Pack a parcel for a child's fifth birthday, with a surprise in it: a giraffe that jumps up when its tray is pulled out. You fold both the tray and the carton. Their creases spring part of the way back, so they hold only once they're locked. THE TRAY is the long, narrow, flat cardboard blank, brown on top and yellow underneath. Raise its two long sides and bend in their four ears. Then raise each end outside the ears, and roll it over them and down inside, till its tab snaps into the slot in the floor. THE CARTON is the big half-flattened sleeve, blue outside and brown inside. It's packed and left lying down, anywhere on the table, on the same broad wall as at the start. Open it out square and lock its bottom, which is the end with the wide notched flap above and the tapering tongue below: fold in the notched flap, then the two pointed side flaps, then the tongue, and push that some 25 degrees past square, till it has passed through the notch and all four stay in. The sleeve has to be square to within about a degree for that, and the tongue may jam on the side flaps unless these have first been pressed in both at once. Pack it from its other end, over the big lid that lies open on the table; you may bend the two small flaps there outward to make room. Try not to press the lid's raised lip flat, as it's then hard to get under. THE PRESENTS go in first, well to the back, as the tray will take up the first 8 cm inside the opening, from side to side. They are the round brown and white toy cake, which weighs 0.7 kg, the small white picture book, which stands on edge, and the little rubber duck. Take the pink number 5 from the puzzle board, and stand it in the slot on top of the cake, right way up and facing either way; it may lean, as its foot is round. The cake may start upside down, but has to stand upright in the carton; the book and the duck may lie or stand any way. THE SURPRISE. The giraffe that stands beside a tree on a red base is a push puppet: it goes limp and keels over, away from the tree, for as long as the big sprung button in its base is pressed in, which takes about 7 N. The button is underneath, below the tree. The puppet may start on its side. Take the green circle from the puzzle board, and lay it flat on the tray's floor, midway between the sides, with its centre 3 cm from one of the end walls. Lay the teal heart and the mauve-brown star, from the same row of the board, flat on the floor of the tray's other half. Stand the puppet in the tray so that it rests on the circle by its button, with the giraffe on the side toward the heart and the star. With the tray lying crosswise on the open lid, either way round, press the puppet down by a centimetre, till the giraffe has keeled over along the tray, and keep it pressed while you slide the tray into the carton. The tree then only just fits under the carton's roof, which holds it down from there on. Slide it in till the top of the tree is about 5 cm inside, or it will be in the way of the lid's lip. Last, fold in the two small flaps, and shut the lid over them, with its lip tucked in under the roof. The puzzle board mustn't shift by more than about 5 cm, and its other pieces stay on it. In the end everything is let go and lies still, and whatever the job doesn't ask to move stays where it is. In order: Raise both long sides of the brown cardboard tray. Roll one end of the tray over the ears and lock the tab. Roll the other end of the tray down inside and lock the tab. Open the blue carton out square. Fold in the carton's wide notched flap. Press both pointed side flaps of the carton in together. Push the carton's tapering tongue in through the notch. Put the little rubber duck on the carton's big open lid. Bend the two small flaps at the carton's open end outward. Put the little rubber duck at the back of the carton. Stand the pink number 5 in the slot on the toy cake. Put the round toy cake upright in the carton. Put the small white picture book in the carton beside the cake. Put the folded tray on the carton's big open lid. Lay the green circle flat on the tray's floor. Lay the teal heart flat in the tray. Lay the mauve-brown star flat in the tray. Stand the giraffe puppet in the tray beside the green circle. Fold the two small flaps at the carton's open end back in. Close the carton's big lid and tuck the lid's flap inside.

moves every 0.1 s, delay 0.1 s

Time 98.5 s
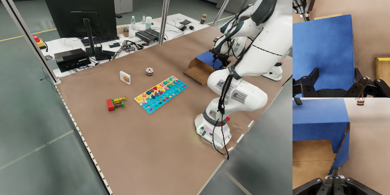C548 R675682558440561448437503577000e768543559 L667663503508594533563521425080e632533395

R488500473494508494500 L500505496
R483500473498503498500 L500505496
R501495490503498502514 L500505496
R522493508506494505507 L500505496
R536490517507493507512 L500505496
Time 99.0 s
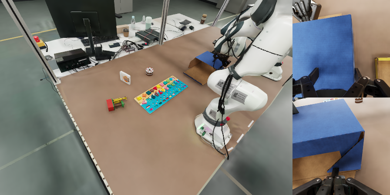C548 R673682548440562449441510580007e768541555 L667663503508594533563521425080e632533395

R534490513506493507500 L500505496
R523498500504496503531 L500505496
R516502492501498500526 L500505496
R512506489500500500540 L500505496
R511507489500500501539 L500505496
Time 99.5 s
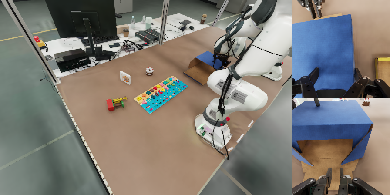C548 R687680551440562448435501576031e775536554 L667663503508594533563521425080e632533395

R511507488500500501540 L500505496
R509507488500500500540 L500505496
R499506487501501500538 L500505496
R490506485501501500529 L500505496
R483506484501500500520 L500505496
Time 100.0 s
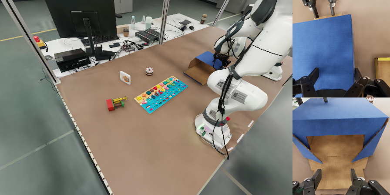C548 R689683545440561449435500576076e773537554 L667663503508594533563521425080e632533395

R481506485500500500511 L500505496
R483504488 L500505496
R486503489 L500505496
R486501489 L500505496
R485501488 L500505496
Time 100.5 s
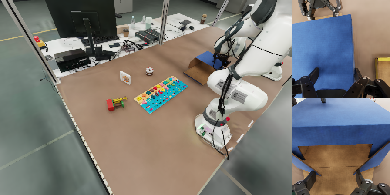C548 R682684538440561449435500576088e769539552 L667663503508594533563521425080e632533395

R485501488 L500505496
R486501488e491503490 L500505496
R485501488e491503490 L500505496
R484501486 L500505496
R485501487 L500505496
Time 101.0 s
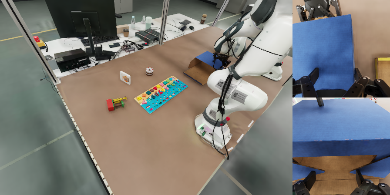C548 R675684533440561449435500576088e766540549 L667663503508594533563521425080e632533395

R486501489 L500505497
R502499501 L500505497
R518497514 L500505497
R530494524 L500505497
R530492524 L500505497
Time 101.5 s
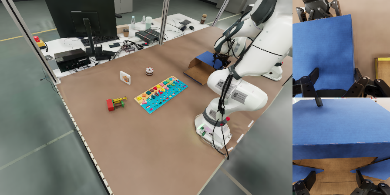C548 R679684537440561449436500577088e768539549 L667663503508594533563521425080e632533395

R528493520500499500493 L500505497
R529492520500499500493 L500505497
R532485524500500500460 L500505497
R534480526500500500460e527484493 L500505497
R535478525500500500460 L500505497
